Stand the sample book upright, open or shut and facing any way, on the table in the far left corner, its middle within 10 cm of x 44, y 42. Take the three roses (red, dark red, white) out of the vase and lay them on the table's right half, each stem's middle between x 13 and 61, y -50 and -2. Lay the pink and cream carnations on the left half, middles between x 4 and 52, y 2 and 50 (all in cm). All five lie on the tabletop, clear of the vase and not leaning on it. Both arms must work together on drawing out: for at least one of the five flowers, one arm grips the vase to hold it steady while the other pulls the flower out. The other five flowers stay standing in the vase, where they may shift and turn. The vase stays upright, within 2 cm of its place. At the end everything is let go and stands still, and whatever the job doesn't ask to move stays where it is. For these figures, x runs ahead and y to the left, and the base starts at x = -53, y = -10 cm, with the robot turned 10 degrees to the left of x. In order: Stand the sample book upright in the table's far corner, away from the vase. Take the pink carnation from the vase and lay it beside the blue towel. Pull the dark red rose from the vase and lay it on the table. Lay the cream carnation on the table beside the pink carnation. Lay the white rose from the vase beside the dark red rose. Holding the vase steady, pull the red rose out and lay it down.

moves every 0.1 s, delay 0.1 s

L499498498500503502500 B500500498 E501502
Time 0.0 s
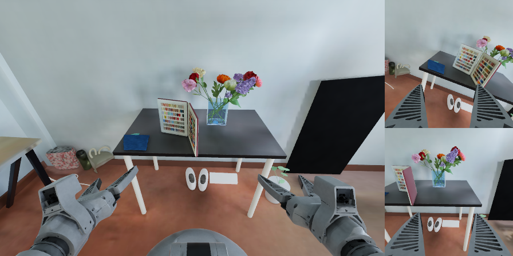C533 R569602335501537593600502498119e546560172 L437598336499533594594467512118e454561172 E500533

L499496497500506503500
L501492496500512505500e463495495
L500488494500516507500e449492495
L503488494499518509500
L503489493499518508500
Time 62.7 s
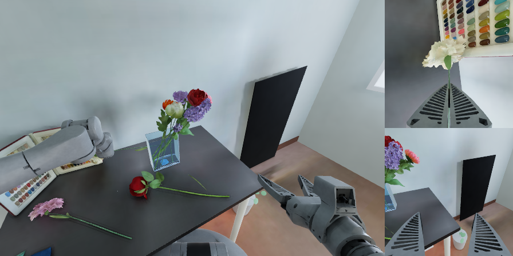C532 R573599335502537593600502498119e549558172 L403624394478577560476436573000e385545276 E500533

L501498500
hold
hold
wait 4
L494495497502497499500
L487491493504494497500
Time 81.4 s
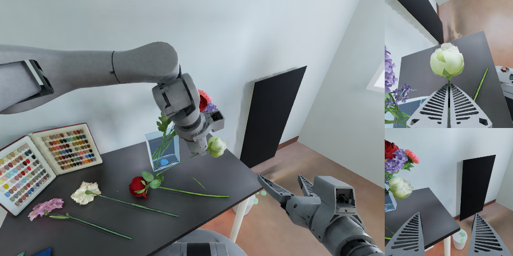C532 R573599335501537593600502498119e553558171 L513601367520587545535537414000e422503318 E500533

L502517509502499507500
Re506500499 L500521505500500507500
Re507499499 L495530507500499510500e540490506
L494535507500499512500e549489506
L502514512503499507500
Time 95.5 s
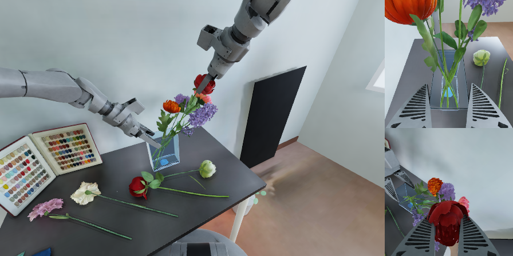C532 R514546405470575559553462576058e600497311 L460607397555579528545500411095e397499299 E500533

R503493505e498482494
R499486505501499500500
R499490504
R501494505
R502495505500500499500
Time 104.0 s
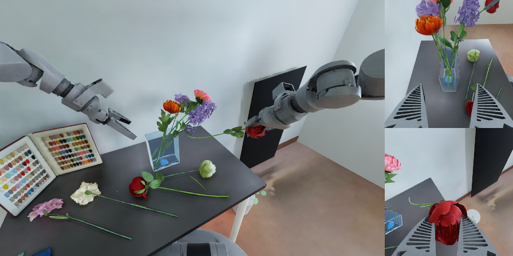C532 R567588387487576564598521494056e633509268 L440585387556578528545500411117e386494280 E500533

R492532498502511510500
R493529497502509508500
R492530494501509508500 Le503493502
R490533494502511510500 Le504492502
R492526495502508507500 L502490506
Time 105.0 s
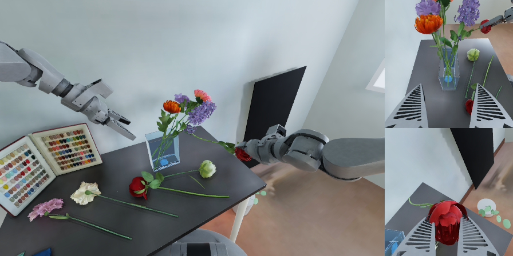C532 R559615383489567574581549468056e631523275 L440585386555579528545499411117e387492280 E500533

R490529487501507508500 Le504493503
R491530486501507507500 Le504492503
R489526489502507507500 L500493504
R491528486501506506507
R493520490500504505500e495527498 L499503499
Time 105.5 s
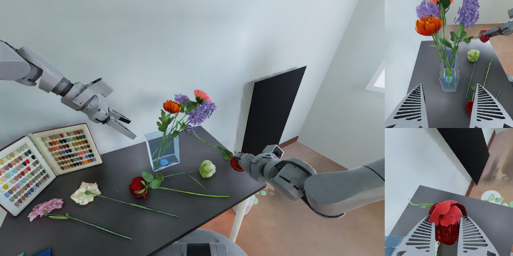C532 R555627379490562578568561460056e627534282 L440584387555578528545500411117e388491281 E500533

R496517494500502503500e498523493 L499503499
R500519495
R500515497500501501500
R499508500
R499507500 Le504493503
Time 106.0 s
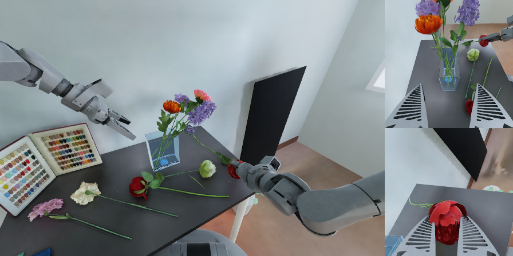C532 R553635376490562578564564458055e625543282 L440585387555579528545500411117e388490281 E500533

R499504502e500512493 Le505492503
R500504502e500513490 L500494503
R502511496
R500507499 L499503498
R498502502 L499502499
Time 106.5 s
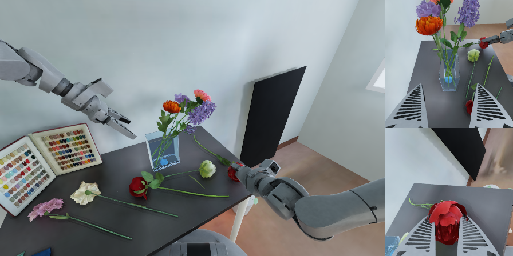C532 R553639376491562578564564457055e625547279 L440585387555578528545500411117e389489282 E500533

R498500503
R499499503e500505496
R499498503e500505496
hold
hold
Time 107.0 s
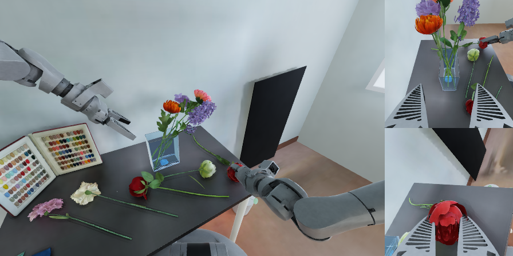C532 R553639376490562578564564457055e625549279 L440585387555579528545500411118e389488282 E500533

R499497502
R499498502
R499498502
hold
hold
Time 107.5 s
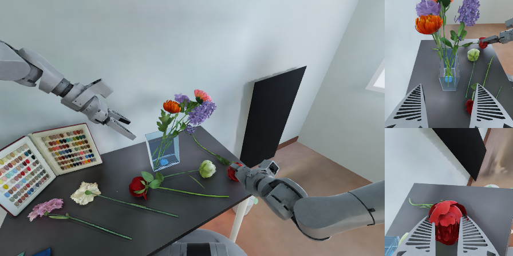C532 R553639376490561578564564458055e625549279 L440585387555579528545500411118e389488282 E500533

hold
R501500502500501500518
R501501503501501500518
R502497496500501500511
R502491490
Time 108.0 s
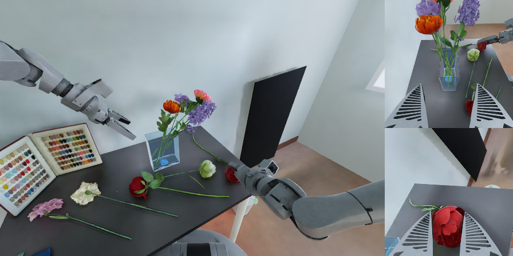C532 R553639377491561579564564458071e625549278 L440585387555579528545500411118e389488282 E500533

R504484482e509497482
R505478477e511496476
R506477473
R505473475
R503460485
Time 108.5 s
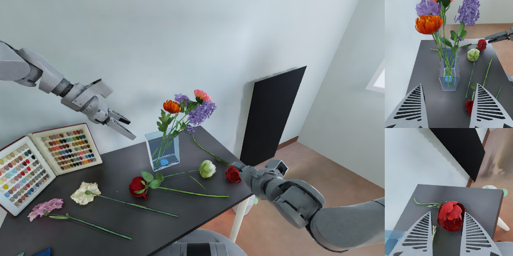C532 R553628367491561579564564457072e629546270 L440585387555579528545500411118e389488282 E500533

R502455490
R502461495
R502471497
R502485498
R501495499
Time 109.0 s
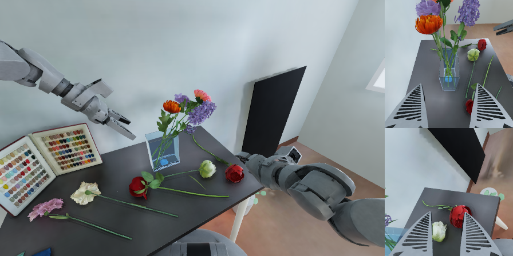C532 R554611363491561579563564457072e632540262 L440585387555579528545500411118e389488282 E500533

R501501498
R500502498
R500502498
R500501498
hold
hold
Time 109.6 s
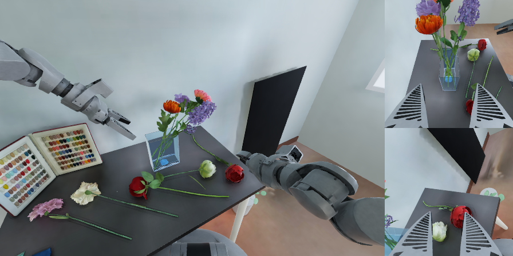C532 R554610363491561579563564457072e633539261 L440585387555579528545500411118e389488282 E500533

hold
hold
hold
hold
hold
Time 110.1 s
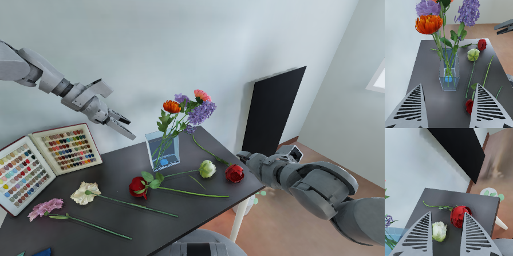C532 R554610363491561579563564457072e633539261 L440585387555579528545500411118e389488282 E500533

hold
hold
hold
hold
hold
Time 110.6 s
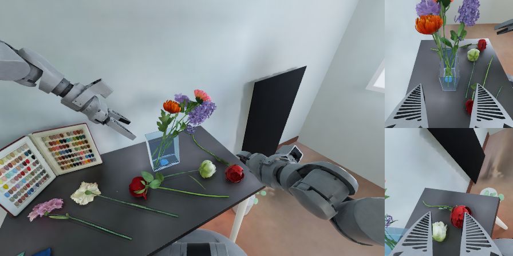C532 R554610363491561579563564457072e633539261 L440585387555579528545500411118e389488282 E500533

done
